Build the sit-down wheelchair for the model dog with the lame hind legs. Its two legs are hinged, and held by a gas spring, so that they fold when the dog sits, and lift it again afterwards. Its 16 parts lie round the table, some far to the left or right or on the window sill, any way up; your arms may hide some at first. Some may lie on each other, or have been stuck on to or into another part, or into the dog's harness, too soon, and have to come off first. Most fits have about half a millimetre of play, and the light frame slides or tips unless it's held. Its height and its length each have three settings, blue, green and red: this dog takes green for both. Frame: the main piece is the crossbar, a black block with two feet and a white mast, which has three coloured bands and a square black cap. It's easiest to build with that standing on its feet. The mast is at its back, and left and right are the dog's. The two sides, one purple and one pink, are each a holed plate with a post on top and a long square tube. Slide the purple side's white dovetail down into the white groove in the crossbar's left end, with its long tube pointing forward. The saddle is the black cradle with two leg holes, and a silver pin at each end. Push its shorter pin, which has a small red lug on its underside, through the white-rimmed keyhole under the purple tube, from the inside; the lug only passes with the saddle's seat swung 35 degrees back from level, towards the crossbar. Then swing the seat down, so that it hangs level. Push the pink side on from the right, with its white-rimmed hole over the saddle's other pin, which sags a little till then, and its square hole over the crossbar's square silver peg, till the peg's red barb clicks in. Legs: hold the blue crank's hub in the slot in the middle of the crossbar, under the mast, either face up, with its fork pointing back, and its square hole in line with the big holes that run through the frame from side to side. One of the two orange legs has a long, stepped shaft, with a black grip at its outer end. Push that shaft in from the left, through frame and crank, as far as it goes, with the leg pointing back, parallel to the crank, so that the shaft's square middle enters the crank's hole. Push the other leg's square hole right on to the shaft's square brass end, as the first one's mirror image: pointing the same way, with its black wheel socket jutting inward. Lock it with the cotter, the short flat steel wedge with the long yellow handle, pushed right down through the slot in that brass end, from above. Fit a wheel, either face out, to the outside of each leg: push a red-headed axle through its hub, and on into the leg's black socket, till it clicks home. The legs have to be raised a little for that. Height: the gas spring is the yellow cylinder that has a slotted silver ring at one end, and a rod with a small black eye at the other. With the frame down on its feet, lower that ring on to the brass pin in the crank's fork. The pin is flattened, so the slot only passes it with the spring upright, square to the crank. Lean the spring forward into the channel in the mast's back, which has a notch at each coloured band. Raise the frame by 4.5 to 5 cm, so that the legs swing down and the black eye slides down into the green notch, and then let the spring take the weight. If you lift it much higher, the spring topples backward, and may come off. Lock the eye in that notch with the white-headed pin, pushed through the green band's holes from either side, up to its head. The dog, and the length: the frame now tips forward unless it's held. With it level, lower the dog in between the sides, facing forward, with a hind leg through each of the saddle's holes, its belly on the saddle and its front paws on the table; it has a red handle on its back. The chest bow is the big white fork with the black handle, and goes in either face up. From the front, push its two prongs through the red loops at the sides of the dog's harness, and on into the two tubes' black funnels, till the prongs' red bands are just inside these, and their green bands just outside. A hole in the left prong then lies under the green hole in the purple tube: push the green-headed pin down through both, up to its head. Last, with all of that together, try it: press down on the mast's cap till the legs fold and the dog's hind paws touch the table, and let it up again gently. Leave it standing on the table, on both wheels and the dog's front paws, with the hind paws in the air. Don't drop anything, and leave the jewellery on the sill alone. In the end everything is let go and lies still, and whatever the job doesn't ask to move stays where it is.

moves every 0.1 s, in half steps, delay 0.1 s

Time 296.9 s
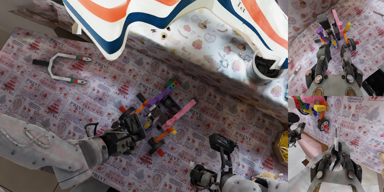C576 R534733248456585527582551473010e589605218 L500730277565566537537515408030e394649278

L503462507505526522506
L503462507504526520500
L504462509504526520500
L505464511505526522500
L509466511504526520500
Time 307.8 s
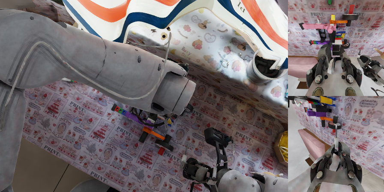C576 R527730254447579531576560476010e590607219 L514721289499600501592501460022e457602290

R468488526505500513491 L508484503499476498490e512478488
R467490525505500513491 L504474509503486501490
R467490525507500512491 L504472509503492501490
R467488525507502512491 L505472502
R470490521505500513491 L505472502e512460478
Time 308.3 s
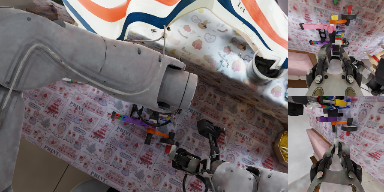C576 R520727260440571536569569479010e591611220 L514717289499600500596501473022e457599289

R473492520505500511491 L503476503e518458475
R480494515503500507491 L500480504
R488496507 L499488503
R490498506502500504491 L502490499
R488496507502500506491 L502490499e513478484
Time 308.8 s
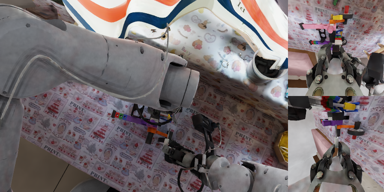C576 R515724264435566538564575481010e591614221 L515713289499600500596501473022e459593285

R486496508 L503488501e514476481
R488498507502500504491 L499488503
R488498507 L499490503
R489498505502500504491 L502490499
R491496504 L503492501
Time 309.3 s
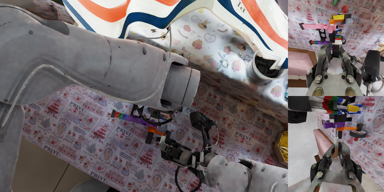C576 R513724266433563539562577482010e590615222 L515711289499600500596501473022e461590283

R494500502 L501494502e508488488
L502496499e508488488
L501496502
hold
hold
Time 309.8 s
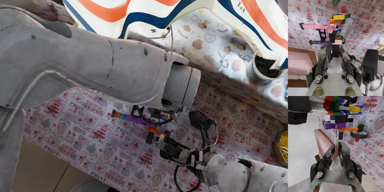C576 R512723266432562539561577483010e590616222 L515710289499600500596501473022e462589282

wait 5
R497504503 L500504500
R495508509 L500508500
R496510510 L500510500
R496510510 L502510499
R497508508 L503506501e514498492
R496506506 L503506501e516498491
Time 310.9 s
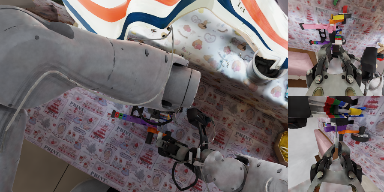C576 R511725268432562539561577483010e589618223 L515712289499600500596501473022e462590282

R496506506499502503491 L502504504501500502490
R496506506 L501506502
R499504503 L501508502
L500510500501500502490
L501506502
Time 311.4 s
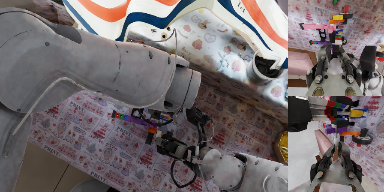C576 R510727270432562540560578482010e589619224 L515714289498600500596502472022e465590281

hold
hold
hold
R502500504500498500491
R501500508
R502500510499498498491
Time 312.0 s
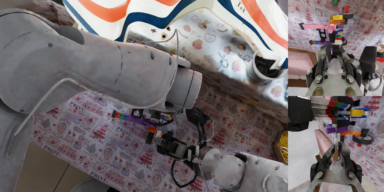C576 R510727270432562539560578482010e589619224 L515714289498600500596502472022e465590281

R501500508
R502498510
R502498510
R501498508
R503498507
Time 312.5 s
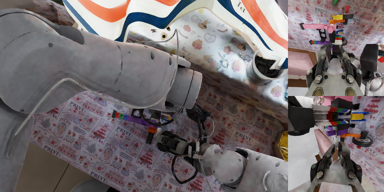C576 R511727272432562538561578482010e588619224 L515714289498600500596502472022e465590281

R503500507
R502500510
R503498512
R503498512
R504500514
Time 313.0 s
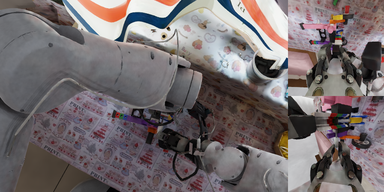C576 R511727274432562538561577482010e588620225 L515714289498600500596502472022e465590281

R504500516
R502500510
R502498510
R503498512
R503500512
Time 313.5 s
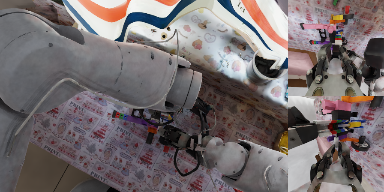C576 R512727277432562538561577482010e588620225 L515714289498600500596502472022e465590281

R503500512
R503498512
R503498512
R504500514
R502500514
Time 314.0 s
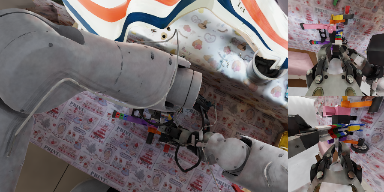C576 R513727279432562538561577482010e587620225 L515714289498600500596502472022e465590281

R501498508
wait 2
R499498498
R499498498
R500498500
hold
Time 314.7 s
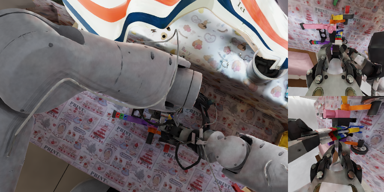C576 R513727280432562538561577482010e587621225 L515714289498600500596502472022e465590281

hold
R501498502
R500498504
R500500506
R501500508
R500498506
R502498506
R502498506
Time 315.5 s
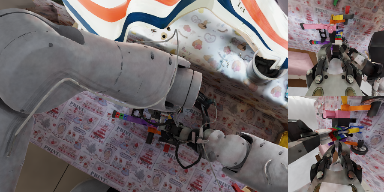C576 R513727280432562538561577482010e587621226 L515714289498600501596502472022e465590281

R502498506
R502498506
R502500504
R500500500
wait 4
R500500500500500500514
R500500500500500500513
R500500500500498500510
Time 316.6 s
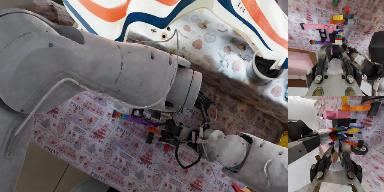C576 R513727281432562538561577482020e587621226 L515714289498600501596502472022e465590281

hold
hold
R498502496
R498502496
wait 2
R516486487
R534470477
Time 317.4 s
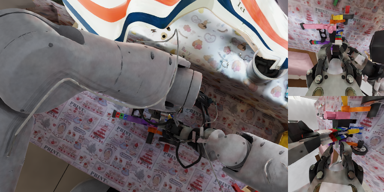C576 R513726280431562538561578483022e587620225 L515714289498600501596502472022e464590281

R543468478503496497500 L488504498496494491490
R542472481506492493500 L476508499494486481490
R535482481512484488500 L464510502495482478490
R531490481517476484500 L464512502495484478490
R527496482517474484500 L466512501495484478490
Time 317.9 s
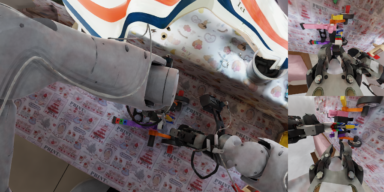C576 R523720274432564534568573498022e591611220 L511716289514599497597486482022e453591285

R527498482517474484500 L467514499495484478490
R527498482517472482500 L470516500497488477490
R527496480517472482500 L470516501497492477490
R525496483519472483500 L477514503498494484490
R525498481517472484500 L482510503497496488490
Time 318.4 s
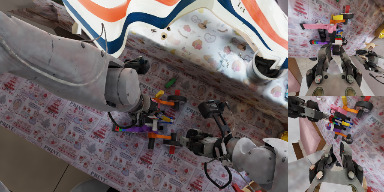C576 R529720269434569527575560528022e589606219 L504720288533594496594467491022e440593290

R525498481515472485500 L493504503500500494515
R525496483515472485500 L497502503500500500515
R525498483515472485500 L499500503500500500513
R524498484515470485500 L500500504
R523498482513470484500 L491484493
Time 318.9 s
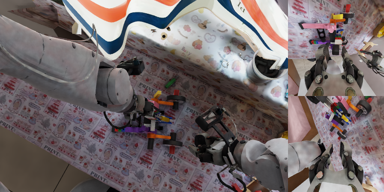C576 R535720264437575520570544556022e588601218 L503720288535593495593465492036e436594290

R524496484511470485500 L480468482
R522496485512468486505 L470464480504506498500
R522498486512468486505 L465470484506512498500
R525500487512470486505 L460478488507522497500
R523498488512470486500 L458482493511530495500
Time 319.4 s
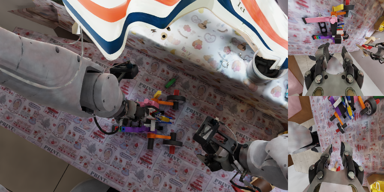C576 R541720259443581510554528579027e587598217 L496713282536593494591463481036e429588286

R522498486511468485500 L454484498512532497500
R522498486509468485500 L453486496510532498500
R522498485510468487500 L455486497511532495500
R524498484510468487500 L455488497511532495500
R525498481509468485505 L458490498510532498500
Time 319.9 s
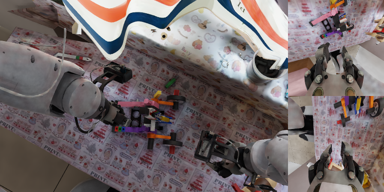C576 R547720255452588502530515594028e585595216 L485710280538592491578463450036e423582281

R528498480509468485505 L461492501510532498500
R530496479510468487505 L466494501511532495500
R534496477508468488500 L468496500511532495500
R537496474508468488500 L473498503511532495500
R540496471508466488500 L474500504511532495500
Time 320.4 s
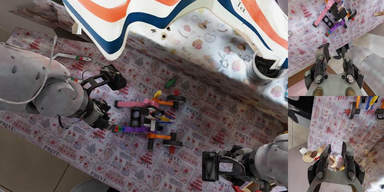C576 R555720249464593496501505600034e584591214 L477708279538592488556467424036e420579278

R543496467507466491500 L476502505511532495500
R545494468507468491500 L480504508512532497500
R548494465506468489500 L483504511512532497500
R549494462506468489500 L482504509511534495500
R551496462504468490500 L480504510511534495500
